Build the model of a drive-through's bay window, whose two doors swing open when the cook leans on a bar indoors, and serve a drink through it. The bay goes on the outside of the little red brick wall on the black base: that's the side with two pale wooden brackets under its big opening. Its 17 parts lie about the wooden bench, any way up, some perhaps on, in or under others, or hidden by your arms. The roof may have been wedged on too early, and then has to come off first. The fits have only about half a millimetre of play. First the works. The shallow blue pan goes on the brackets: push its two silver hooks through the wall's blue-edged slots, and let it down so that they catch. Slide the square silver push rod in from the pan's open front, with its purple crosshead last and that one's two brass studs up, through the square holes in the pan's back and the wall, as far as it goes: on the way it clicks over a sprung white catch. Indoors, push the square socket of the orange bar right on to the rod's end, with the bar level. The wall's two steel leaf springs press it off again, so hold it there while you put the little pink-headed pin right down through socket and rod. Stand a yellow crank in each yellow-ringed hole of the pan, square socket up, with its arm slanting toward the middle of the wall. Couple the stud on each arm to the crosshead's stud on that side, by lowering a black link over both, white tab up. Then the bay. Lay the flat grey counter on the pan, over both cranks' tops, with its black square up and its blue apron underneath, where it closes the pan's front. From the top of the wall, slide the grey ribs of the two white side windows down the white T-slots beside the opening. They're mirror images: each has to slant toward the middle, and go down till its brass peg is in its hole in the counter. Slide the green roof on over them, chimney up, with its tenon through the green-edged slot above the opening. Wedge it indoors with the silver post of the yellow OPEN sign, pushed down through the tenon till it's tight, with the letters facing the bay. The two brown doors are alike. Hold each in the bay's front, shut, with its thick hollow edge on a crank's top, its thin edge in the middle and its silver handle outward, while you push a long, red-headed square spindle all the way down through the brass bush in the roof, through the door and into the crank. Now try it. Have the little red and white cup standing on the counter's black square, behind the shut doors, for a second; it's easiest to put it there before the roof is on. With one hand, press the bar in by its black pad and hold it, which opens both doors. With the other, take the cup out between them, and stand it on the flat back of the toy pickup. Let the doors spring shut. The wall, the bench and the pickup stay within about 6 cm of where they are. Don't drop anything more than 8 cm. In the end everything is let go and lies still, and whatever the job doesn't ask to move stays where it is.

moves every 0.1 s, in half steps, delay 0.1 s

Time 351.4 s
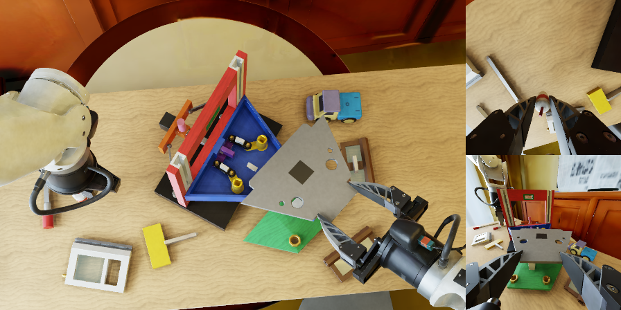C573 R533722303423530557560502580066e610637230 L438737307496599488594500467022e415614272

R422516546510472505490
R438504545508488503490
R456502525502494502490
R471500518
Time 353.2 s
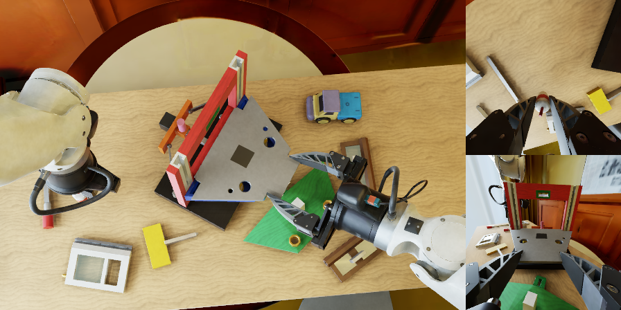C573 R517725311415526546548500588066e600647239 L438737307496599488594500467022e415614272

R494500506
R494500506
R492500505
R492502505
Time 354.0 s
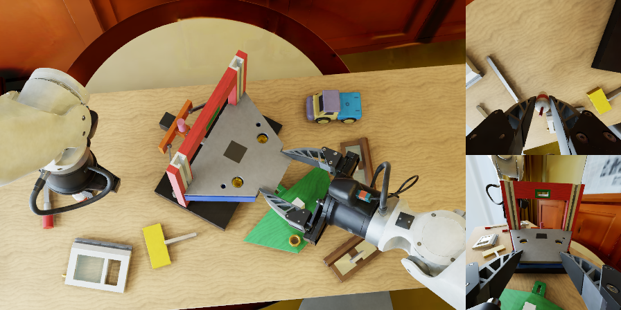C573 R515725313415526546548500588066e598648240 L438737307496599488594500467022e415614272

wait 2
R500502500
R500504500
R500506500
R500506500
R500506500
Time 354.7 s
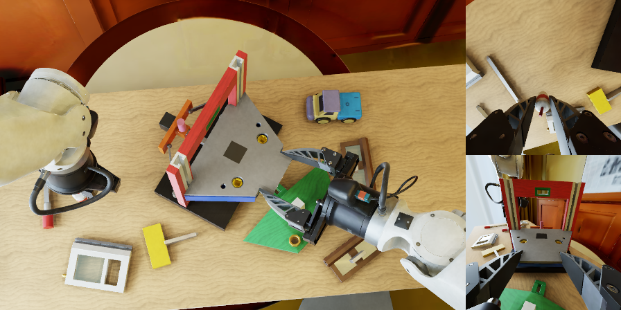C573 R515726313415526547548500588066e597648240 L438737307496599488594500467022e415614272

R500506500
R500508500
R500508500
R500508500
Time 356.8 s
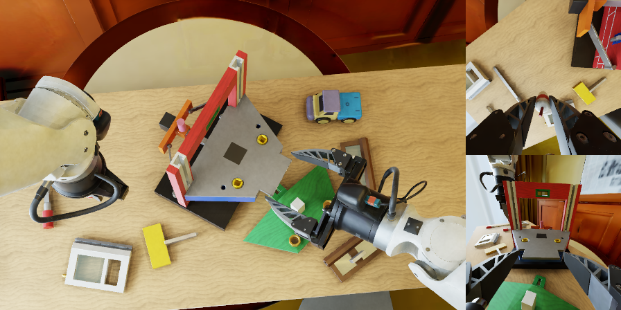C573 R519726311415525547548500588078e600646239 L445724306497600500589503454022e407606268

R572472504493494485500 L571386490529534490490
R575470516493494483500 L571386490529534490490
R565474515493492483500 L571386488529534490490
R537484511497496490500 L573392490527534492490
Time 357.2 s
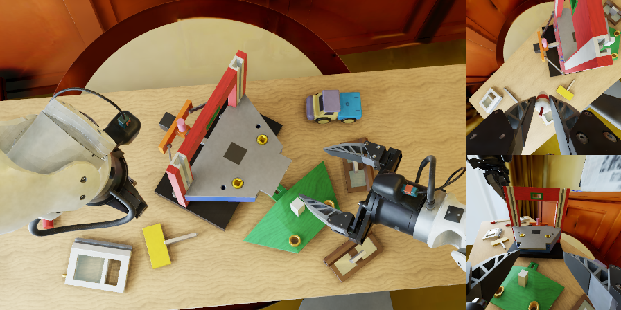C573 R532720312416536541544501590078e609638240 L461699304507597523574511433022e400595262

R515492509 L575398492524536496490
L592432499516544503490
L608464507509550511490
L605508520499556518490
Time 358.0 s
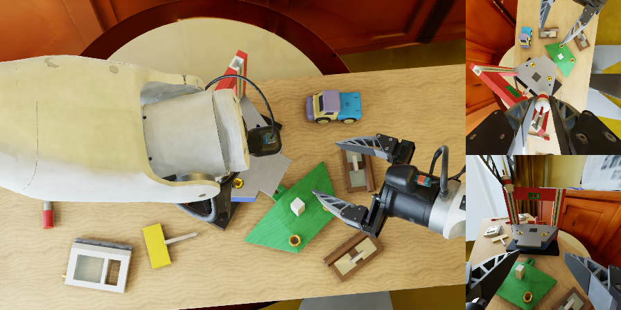C573 R534719313416537541543499590078e611635240 L496698310505599514507514401022e433588284

L527600566481550535490
L518588550486536525490
L512574531493522517490
L501554516497510510490
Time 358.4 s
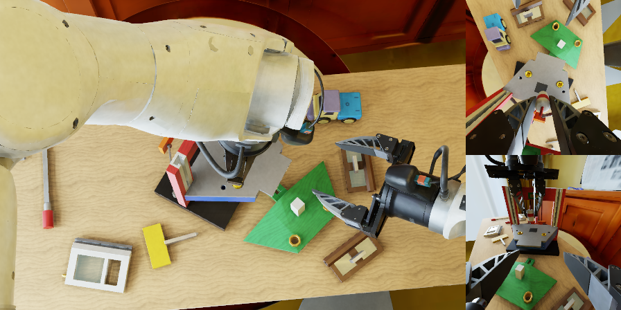C573 R534719313416537541544499590078e611635240 L500715321489599504478502402022e460592290

L502538502
L496520498e494522500
L498508496e492512499
L500502496
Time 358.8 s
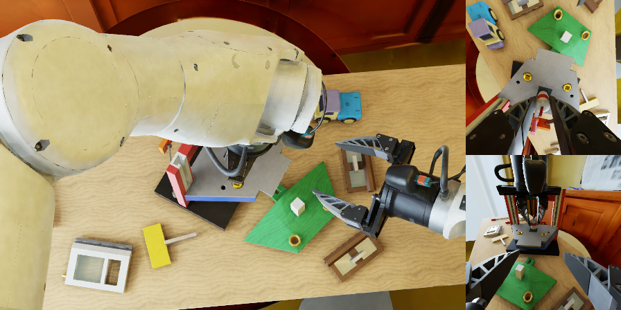C573 R534719313417537541544499590078e611635240 L500720321488599504477501403022e464598289

hold
hold
L498504496498500498490
L498504496496500496490
L498506496
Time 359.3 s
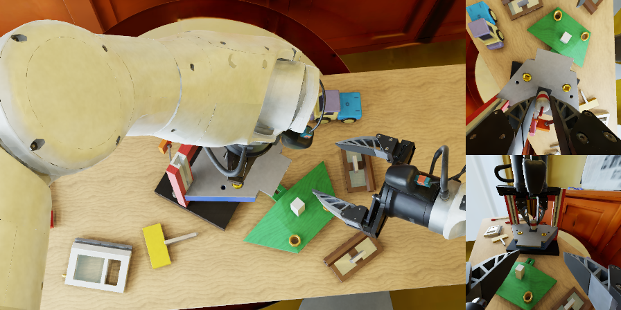C573 R534719313417537541544499590078e611635240 L500720321489599503477500403022e463598289

L500508498
L500508498
L500508500
L500508500
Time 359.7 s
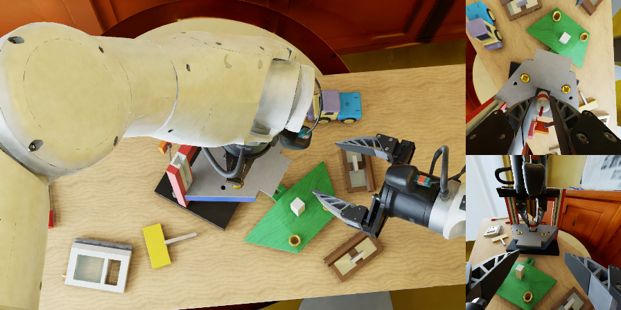C573 R534719313417537541544499590078e611635240 L500722321490599502477500403022e463599289

L500506500
L500506498
L500500500
hold
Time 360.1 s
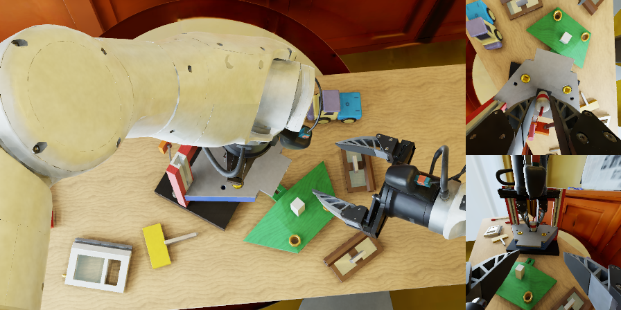C573 R534719313417537541544499590078e611635240 L500722321490599502477500403022e463599289

L500498500
hold
L500500500500500500514
L500500500500500500514
L500500500500500500511
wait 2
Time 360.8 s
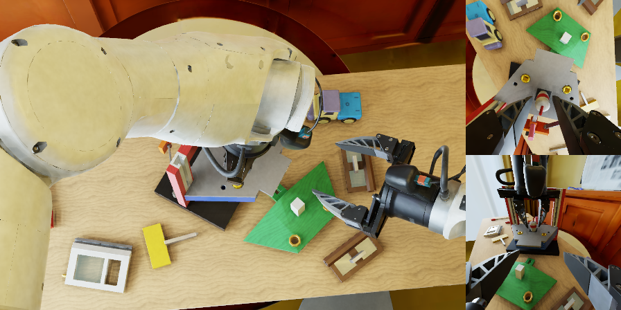C573 R534719313417537541544499590078e611635240 L500722321490599502477500403034e463599289

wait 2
L500490500
L502480498
L500464494500496500500
L499454488500494500500
L484456455502480500500
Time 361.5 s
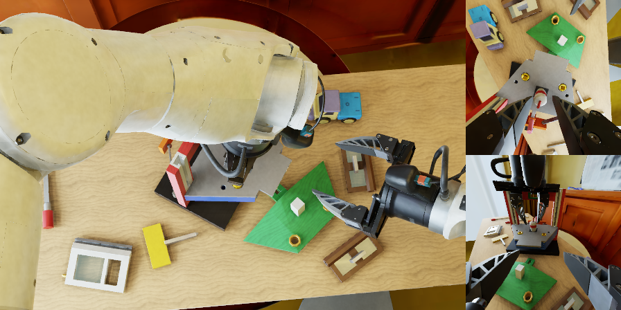C573 R534719313417537541544499590078e611635240 L500716319489599502480499402034e458596290

L468462423504468498500
L458472392500460498495
L457476380500454498495
L458480368500452496500
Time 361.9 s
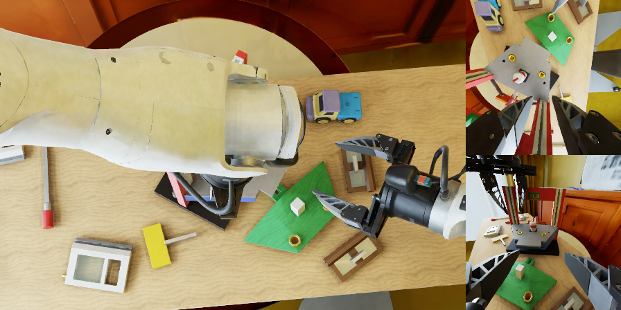C573 R534719313417537541544499590078e611635240 L491709302488599503510504401030e441595288

L456480366500452496500
L446480367500448498500
L441482363500444498500e440482475
L433514402496440500500e450492476
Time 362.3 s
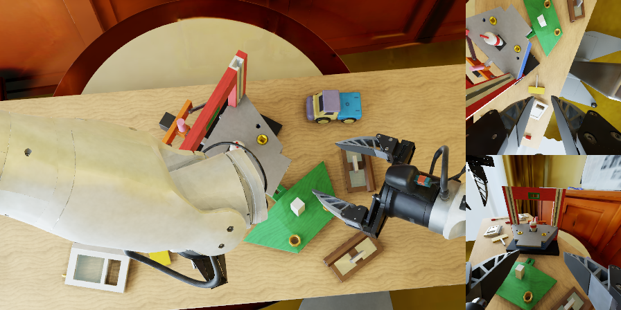C573 R534719313417537541544499590078e611635240 L482706277491600500547504412030e424600282

L427544458496438504500
L424578498494430504500
L425598514490426501500
L426600524492426501500
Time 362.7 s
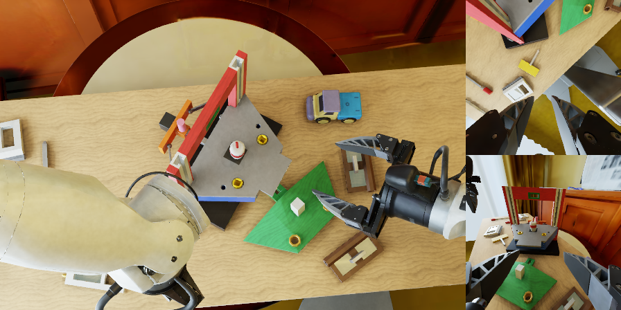C573 R534719313417537541544499590078e611635240 L470717273492599492579502439030e416603276

L430596523492432501500e469560455
L446578518494446500500e479552462
L457562513494456500500
L480532504496478500500
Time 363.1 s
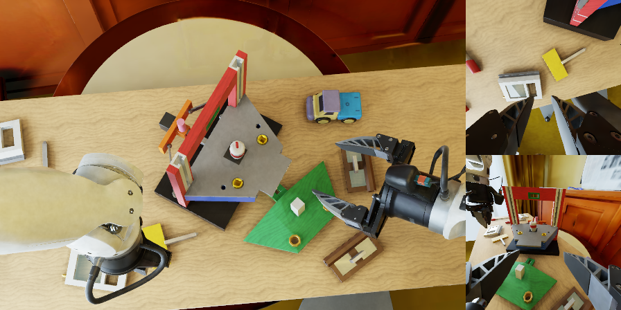C573 R534719313417537541544499590078e611635240 L457736278498599484598499482030e411613269

L490510503500494502500
hold
hold
L502512498
L502524496500498500500
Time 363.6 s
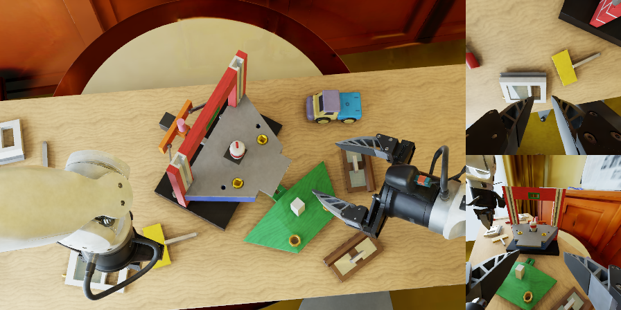C573 R534719313417537541544499590078e611635240 L455738279498599484599500485030e411616268

L500534494
L499536492
L499530492
L497526492
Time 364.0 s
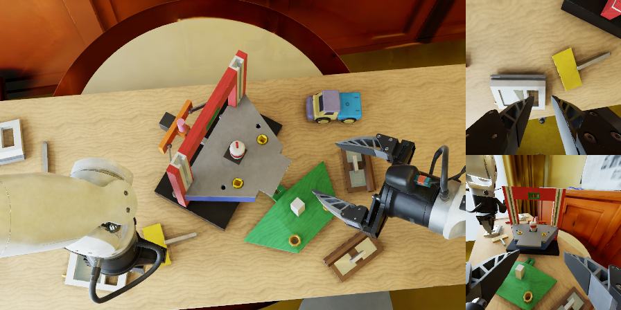C573 R534719313417537541544499590078e611635240 L455744277498599484599500486030e413619268

L498518496
L498514496
L500508498
L498504498
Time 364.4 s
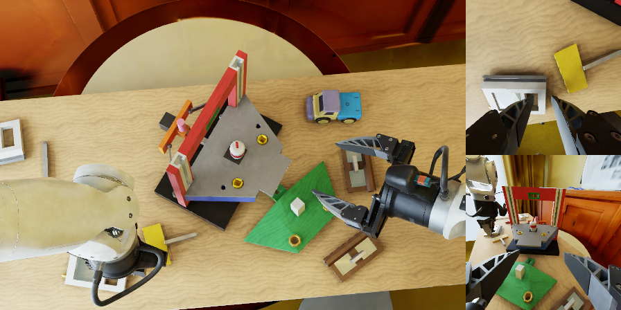C573 R534719313417537541544499590078e611635240 L455747277498599483599500486030e414621268

L498502500500500500470
L498502500500500500470
L498500498500500500485
L500500498500500500489
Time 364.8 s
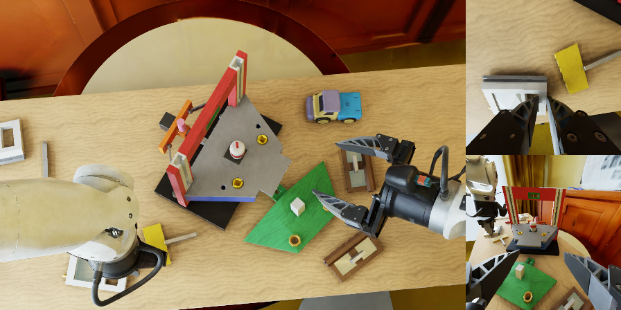C573 R534719313417537541544499590078e611635240 L455747277498599484599500486012e414621268

L500500498500500500489
L498502498500500500489
L498494498
L500486498
L500474500
L500468502
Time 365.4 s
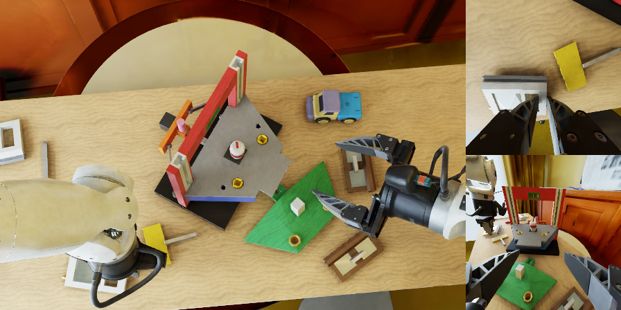C573 R534719313417537541544499590078e611635240 L455744276498599483599500486012e413619267

L500470504
L500474504e485492491
L500486502e489498491
L502496502
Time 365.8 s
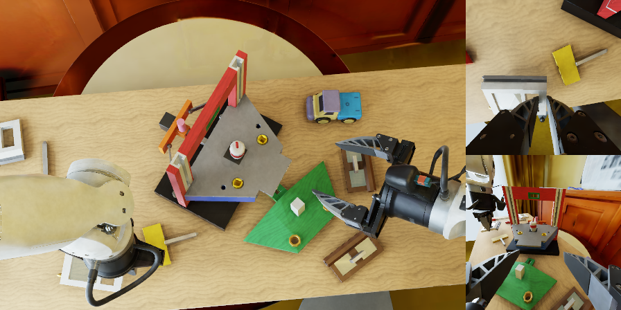C573 R534719313417537541544499590078e611635240 L455739277498599484599500487012e411617267

hold
hold
hold
R481478511504498502460 L505468512511498493490
R460456519508494503460 L510436525523496484490
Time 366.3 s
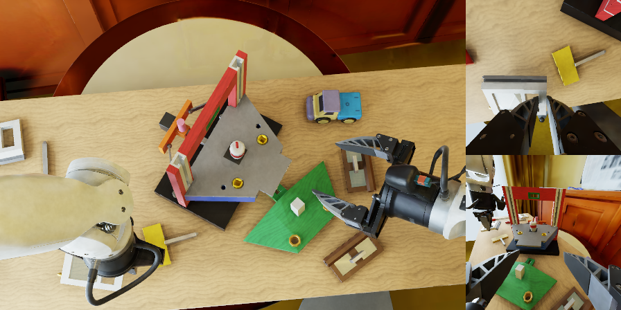C573 R534719313416537541543499590071e611635241 L455739277499599485599499487012e409616265

R437428531512492505464 L515404541534492477490
R427414540513492507483 L518388548538490473490
R418406542513490507494 L520380552542490471490e428454398
R416404544515490507500 L520376552545488469490e439462387
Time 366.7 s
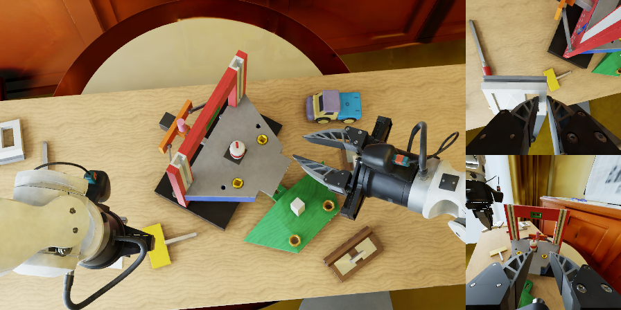C573 R520704319413532538538494592028e611634244 L458716287518597514598484490012e395605250

R414402543515492507500 L522374548543488467490
R414402543515492507500 L520374548543488469490
R414400543515490507500 L524380556547488470490
R414400543515490507500 L527384560547488470490
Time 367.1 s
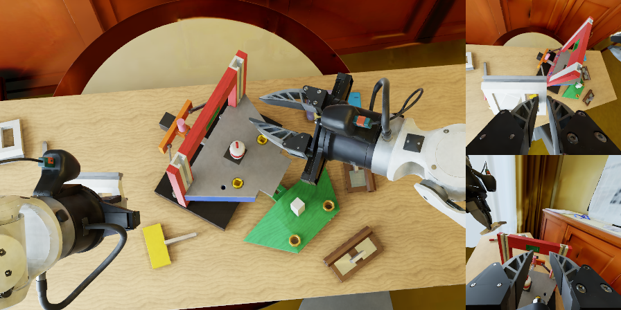C573 R504687327410526535533487594028e607637249 L463691298536581546593464490012e387599231

R417402540515490509500e461528533 L537398571549488468490
R419404538515490509500e455528535 L546408582551488466490
R434426529511494507500 L552420580549488466490
R448440522509494507500 L554424584551488466490
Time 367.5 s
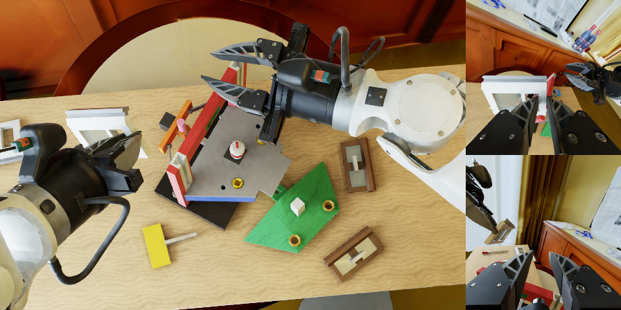C573 R489670334407519532528480594028e601640255 L472670315546547575583447482012e387600229

R473466512504496504500 L552430578549490468490e522554558
R490486503 L548436574545490469490e527564558
L537450559534492473490
L532460547528494480490
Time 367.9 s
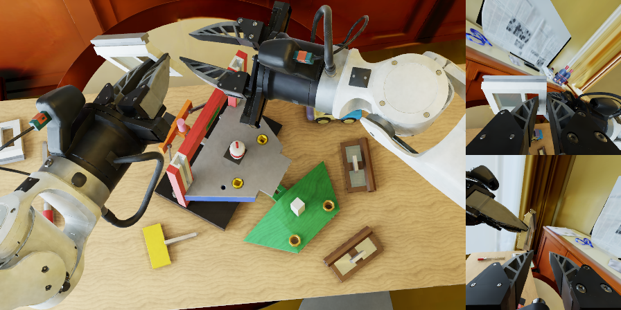C573 R486666336406517531527479594028e599641258 L482656331547509588572438469012e391608240

L514480525515496491490
L506496506
hold
hold
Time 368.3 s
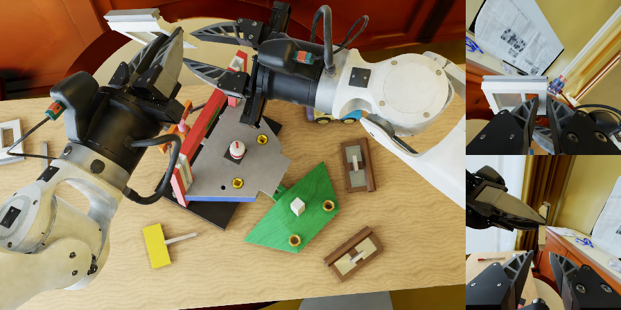C573 R486666336406517531527479594028e598642258 L484653334545502589570437466012e393612244

hold
R492502503
R483506507
R481508509
R481504509
R479504508
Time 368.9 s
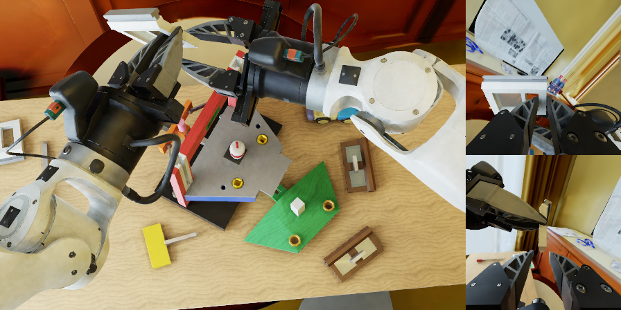C573 R482667337406517530527479594028e596643259 L483653334545502589570437466012e393612244

R479504508
R487502507
R492502505
R492504505
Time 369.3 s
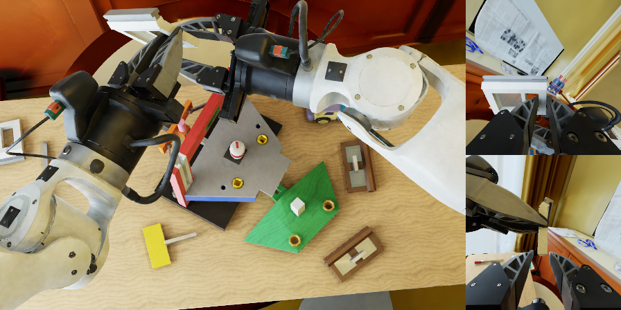C573 R479667338406516530527479594028e593644261 L483653334545502589570437466012e393612244

R490504505
R492504505
R492504505
R492504505
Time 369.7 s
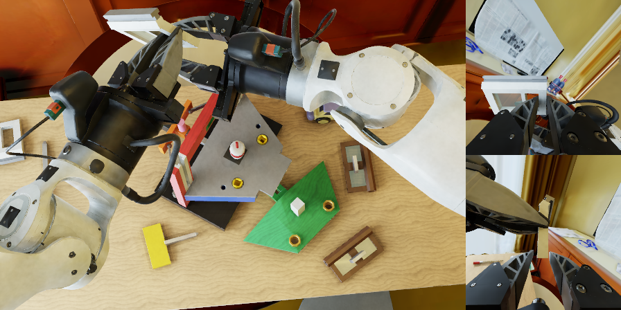C573 R478668338406516530527479594028e592644262 L483653334545502589570437466012e393612244

R492502505
R496502504
R498502504
R500504502
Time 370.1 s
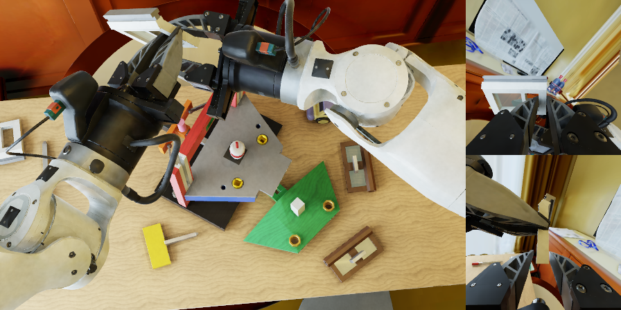C573 R476668339406516530527479594028e591645262 L483653334545502589570437466012e393612244

R502504502500502500472
R502504502500502500472
R500504500500500500487
R500502500500500500492
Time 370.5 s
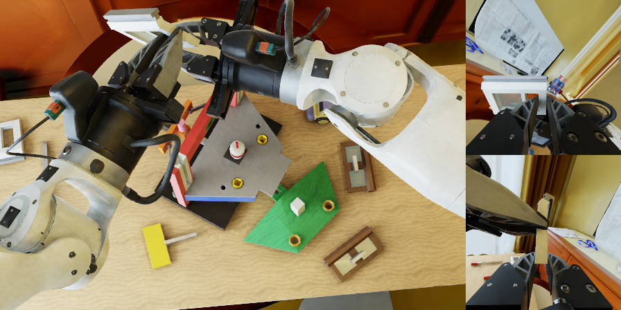C573 R476668339406516531527479594010e591645262 L483653334545502589570437466012e393612244

R500502500500500500492
R502502500500500500492
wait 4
L502500500500500500514
L500500500500500500509
L500500500500500500506
hold
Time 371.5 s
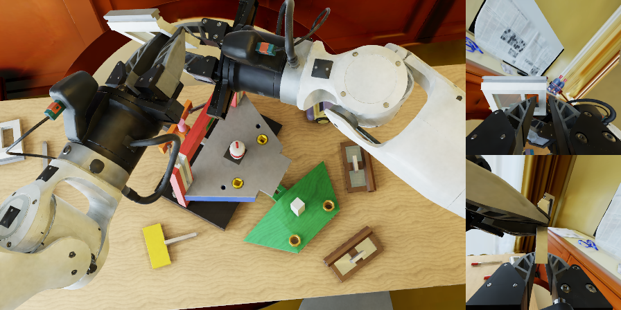C573 R476668339406516531527479594010e591645262 L483653334545502589570437466021e393612244

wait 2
L497500490
L491500481
L483506465
L478508454
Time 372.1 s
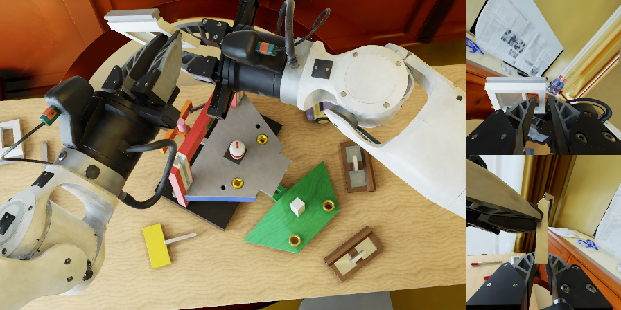C573 R476668339406516531527479594010e591644262 L482653330545501589570437465021e392611241

R512508479495496484492 L474538446492502499500e484502447
R525516458488492469492 L473566442486504499500e488506447
R539516441487486457492 L469598441480506500500
R547518434484484447492 L466616443478508500500
